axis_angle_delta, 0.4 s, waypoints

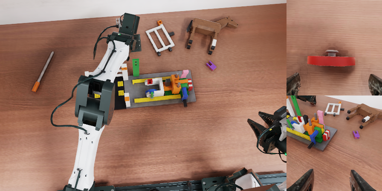R 191 -303 219, 80 41 -45, 46 -89 0, 39. L 591 81 34, 52 3 -86, 4 -100 -1, 72. Camera 49 61 910, 33 -4 -94, -8 -100 1

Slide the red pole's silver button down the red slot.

right gripper: 4.0
left position: 1.2 0.4 -0.5; rotation: -0.32 -0.67 -0.67 1.1; gripper: 7.2
